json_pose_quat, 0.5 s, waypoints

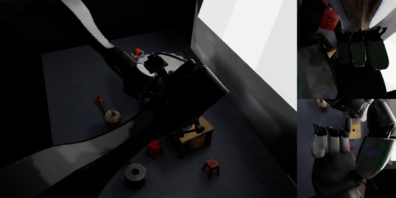R 440 -101 249, 53 84 -12, 33 -8 94, 43, tips 29 108 71, 32 40 76, 19 75 5, 35 73 -7, 50 72 -24. L 508 53 45, -1 0 -100, 99 17 -1, 25, tips 39 -103 66, 38 -52 69, 19 -76 8, 34 -74 -5, 46 -74 -24. Camera 222 -608 667, 25 73 -64, 95 -32 0
{"right": {"position": [0.440, -0.101, 0.249], "rotation": [0.080, 0.323, 0.673, 0.660], "gripper": 0.043, "thumb": [0.029, 0.108, 0.071], "index": [0.032, 0.040, 0.076], "middle": [0.019, 0.075, 0.005], "ring": [0.035, 0.073, -0.007], "little": [0.050, 0.072, -0.024]}, "left": {"position": [0.508, 0.053, 0.045], "rotation": [0.002, -0.644, -0.765, 0.002], "gripper": 0.025, "thumb": [0.039, -0.103, 0.066], "index": [0.038, -0.052, 0.069], "middle": [0.019, -0.076, 0.008], "ring": [0.034, -0.074, -0.005], "little": [0.046, -0.074, -0.024]}}

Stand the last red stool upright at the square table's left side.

{"right": {"rotation": [0.080, 0.324, 0.673, 0.660], "gripper": 0.050}, "left": {"position": [0.510, 0.053, 0.038], "rotation": [-0.010, -0.643, -0.766, 0.014], "gripper": 0.010}}
